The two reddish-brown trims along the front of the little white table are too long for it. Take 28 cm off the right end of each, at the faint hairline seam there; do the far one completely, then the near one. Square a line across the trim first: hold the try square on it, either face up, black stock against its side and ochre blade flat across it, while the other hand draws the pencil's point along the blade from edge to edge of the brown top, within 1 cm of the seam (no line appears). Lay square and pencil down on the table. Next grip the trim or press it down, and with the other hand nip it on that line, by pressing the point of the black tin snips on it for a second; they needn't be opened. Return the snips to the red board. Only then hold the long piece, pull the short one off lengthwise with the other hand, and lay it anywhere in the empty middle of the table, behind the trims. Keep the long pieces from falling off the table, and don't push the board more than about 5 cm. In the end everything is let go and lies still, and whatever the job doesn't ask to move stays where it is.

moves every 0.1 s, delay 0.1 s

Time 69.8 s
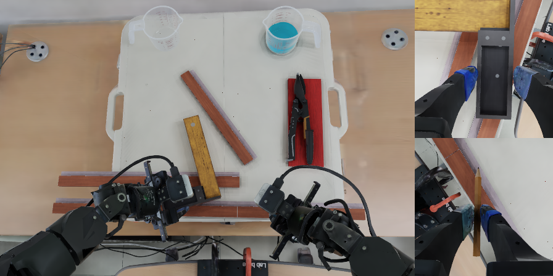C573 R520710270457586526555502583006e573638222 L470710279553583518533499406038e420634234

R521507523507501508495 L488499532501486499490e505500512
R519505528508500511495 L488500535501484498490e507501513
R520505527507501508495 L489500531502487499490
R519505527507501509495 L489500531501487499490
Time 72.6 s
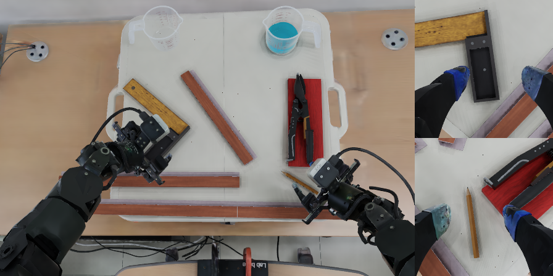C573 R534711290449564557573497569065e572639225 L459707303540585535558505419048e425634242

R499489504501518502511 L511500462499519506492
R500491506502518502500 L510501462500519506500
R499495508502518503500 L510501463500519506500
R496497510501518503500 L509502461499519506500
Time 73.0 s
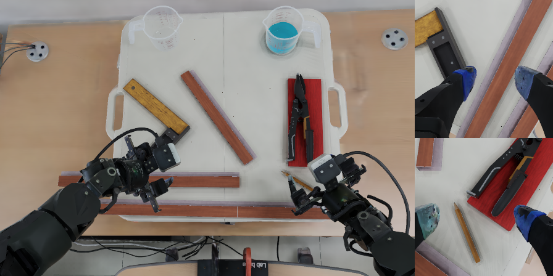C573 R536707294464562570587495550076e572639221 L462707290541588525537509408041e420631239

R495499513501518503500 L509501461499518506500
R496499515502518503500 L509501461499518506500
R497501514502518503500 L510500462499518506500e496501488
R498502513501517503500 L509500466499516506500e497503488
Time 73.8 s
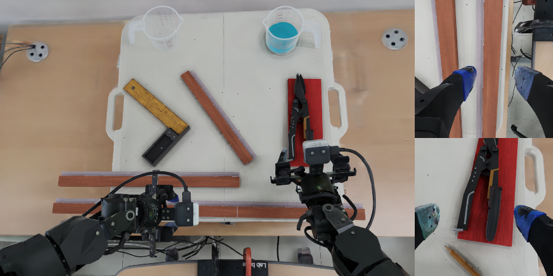C573 R537706305499556583600497502076e560648222 L467709269534594510498511401041e417630233

R497499509502509502500 L502504498
R501500509501511501500 L501502498
R498499510501511502500e478508503 L501501499
R498499508501508502500e481506501 L501501499
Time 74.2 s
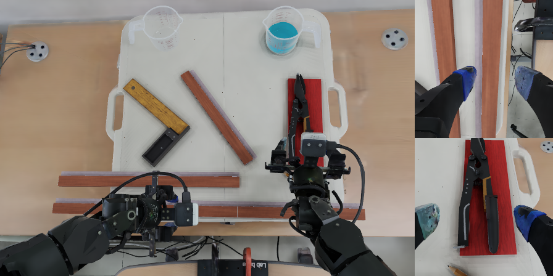C573 R537706309509554584600498491076e554650224 L467710268534594510498511401041e417631233

R499505503500505502500
R500510499
R499509501
R497507502
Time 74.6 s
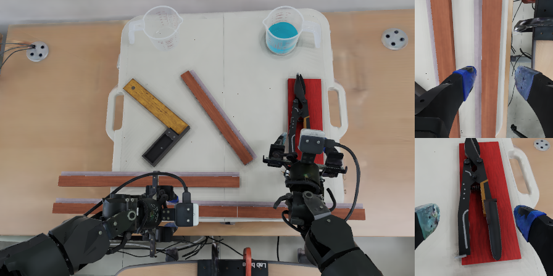C573 R537707310513553584599499485076e550651224 L467710268534594509498511401041e417631233

R497504501
R498501500
hold
R498500500
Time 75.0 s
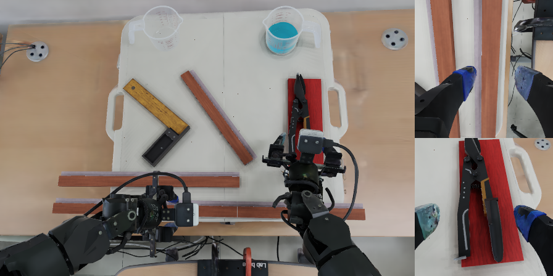C573 R537709310514553584599499485076e548651225 L467710268534594509498511401041e417631233

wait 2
R498500500
R499509504 L501509501
R500518507 L502519503
R503521508 L501521503
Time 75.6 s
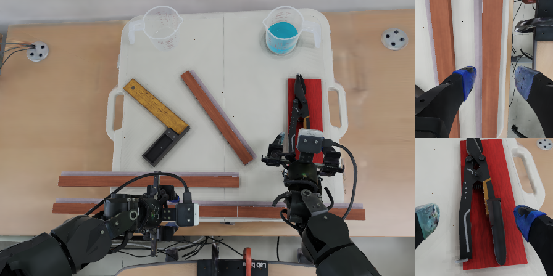C573 R537712312512553584599500485076e546651228 L468714269535593509497511401041e419633234

R504518509 L500519504
R502513506 L499514503
R501510503 L499511501e508509497
R501508500 L499507501e505507495
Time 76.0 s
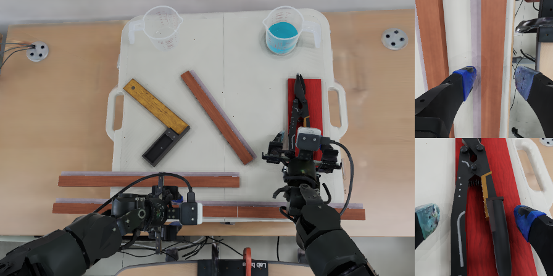C573 R537717314513553584599500485076e541651234 L468719270534594509497511401041e422636235

R501506499 L500505500
R500502500499500500460 L500502501500500499460
R500501500499500500460 L499500501500500500460
R501500500500500500460 L499500501500500500475
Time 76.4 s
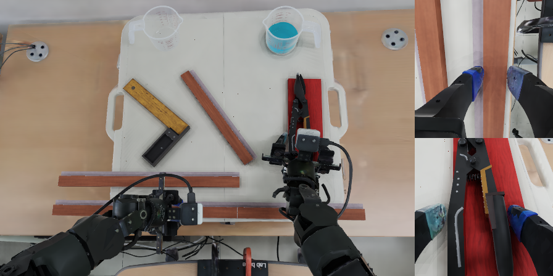C573 R538719314513553583599499485060e539650236 L468721270535593509497511401025e424638234

R501500500500500500460 L500499501500500500476
R501501500500500500460 L499500501500499500476
R500500500500500500460 L500500501500500500476
R498488497496498500490
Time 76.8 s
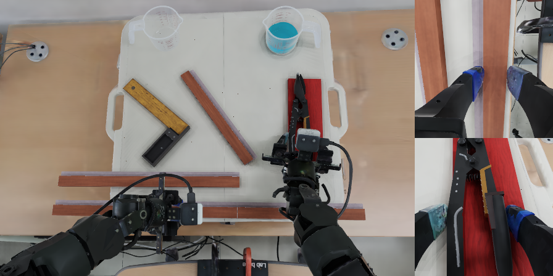C573 R538719314513553583599499485057e540650235 L468721270535593509497511401025e424638234

R497477494493496500490
R494468489490493499490
R493465486488491498490
R490461488489490499490
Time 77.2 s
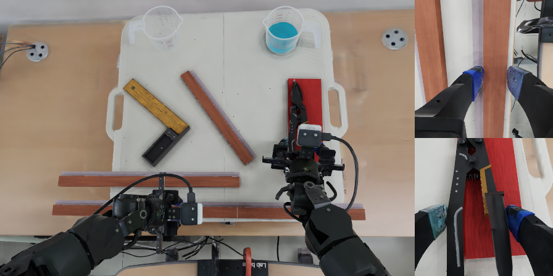C573 R536713308509569572599498490057e550650229 L468721270535593509497511401025e424638234

R490463486488490499490
R490468482487491499490
R490468484488491499490
R489469485489491499490e509494505
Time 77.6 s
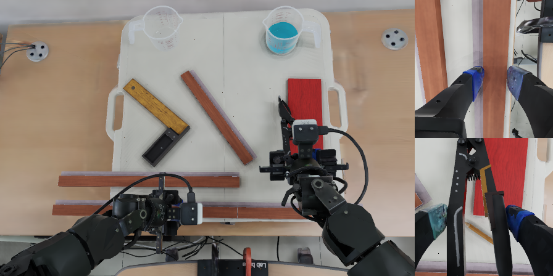C573 R531703298500585553600498504057e561646228 L468721270535593509497511401025e424638234

R489471485488491499490e504496505
R489473483487492500490
R489474483487492500490
R490476484488492499490
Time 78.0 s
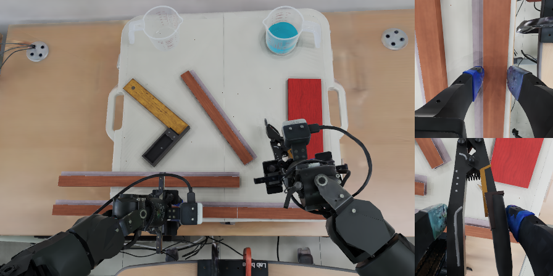C573 R527694288495595531599500516057e563644231 L468721270535593509497511401025e424638234

R488478483487491500490
R488481481486491500490
R488482482487491500490
R488485481486491499490
